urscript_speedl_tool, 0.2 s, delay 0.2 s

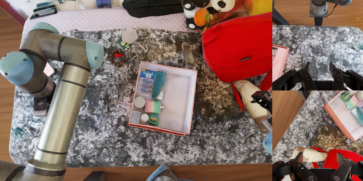R 461 699 77, 11 99 9, -62 0 78, 88. L -294 760 104, 3 98 -20, -100 2 -3, 54. Camera 1097, 0 98 21, 100 0 0

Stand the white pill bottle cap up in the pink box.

speedl(in_tool([0.000, 0.000, 0.000, 0.00, 0.00, 0.00]), a=5) # right
rq_move(1) # right
speedl(in_tool([0.004, 0.001, 0.004, 0.00, 0.00, 0.00]), a=5) # left
rq_move(99) # left
